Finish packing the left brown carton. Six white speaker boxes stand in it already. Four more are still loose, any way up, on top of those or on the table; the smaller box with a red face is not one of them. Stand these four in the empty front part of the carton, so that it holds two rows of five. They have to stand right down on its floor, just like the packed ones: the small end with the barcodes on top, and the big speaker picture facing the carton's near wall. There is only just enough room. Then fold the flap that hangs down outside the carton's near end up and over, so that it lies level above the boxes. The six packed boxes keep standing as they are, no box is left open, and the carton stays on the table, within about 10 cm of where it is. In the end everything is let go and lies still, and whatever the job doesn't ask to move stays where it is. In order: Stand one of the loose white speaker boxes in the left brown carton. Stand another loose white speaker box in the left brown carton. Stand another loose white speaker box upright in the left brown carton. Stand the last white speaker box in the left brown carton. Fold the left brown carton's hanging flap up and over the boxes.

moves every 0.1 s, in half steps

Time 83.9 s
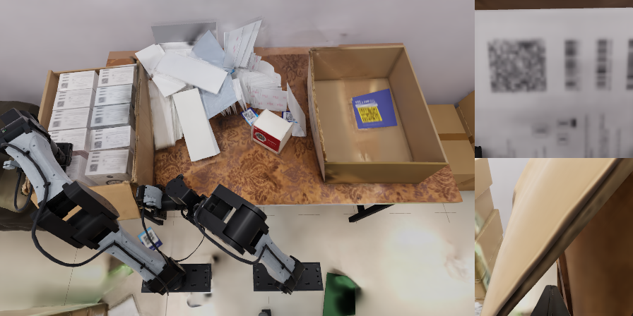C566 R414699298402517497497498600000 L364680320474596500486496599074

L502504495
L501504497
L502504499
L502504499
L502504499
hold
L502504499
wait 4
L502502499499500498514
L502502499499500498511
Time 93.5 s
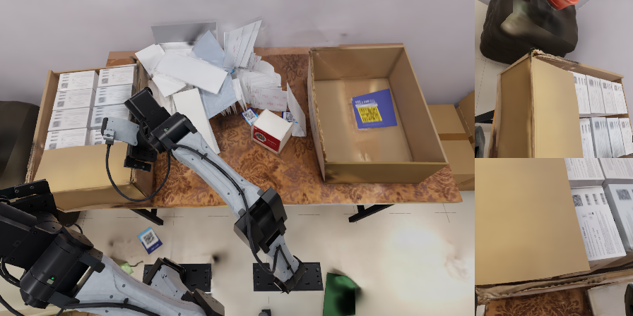C566 R423654326426566511502486599097 L393623278426553543496434575098

R498504501
hold
hold
hold
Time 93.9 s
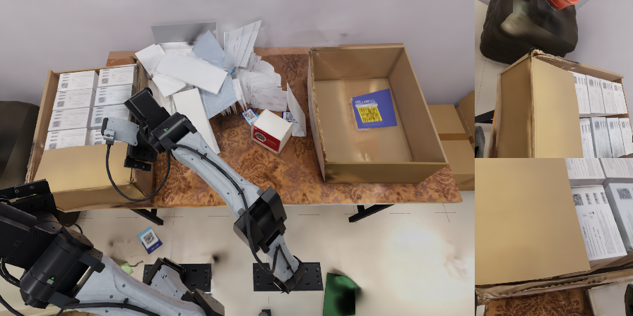C566 R423655326426566510502487599097 L393623278426553543496434575098

done
